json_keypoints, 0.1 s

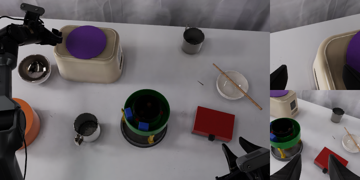R 187 -212 335, 79 33 -52, 42 -91 7, 36. L 594 347 182, 66 -17 -73, -26 -97 -1, 73. Camera 5 6 981, 43 3 -90, 7 -100 0
{"right": {"points": [92.3, -251.5, 397.4, 175.4, -186.6, 333.5, 199.0, -237.7, 337.2]}, "left": {"points": [514.8, 368.0, 270.0, 581.8, 302.5, 181.8, 606.0, 392.2, 182.5]}}

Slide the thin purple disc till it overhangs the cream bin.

{"right": {"points": [92.4, -251.4, 397.4, 175.3, -186.2, 333.4, 199.2, -238.1, 337.2]}, "left": {"points": [525.2, 335.2, 284.3, 595.9, 268.2, 197.3, 618.7, 368.5, 199.5]}}
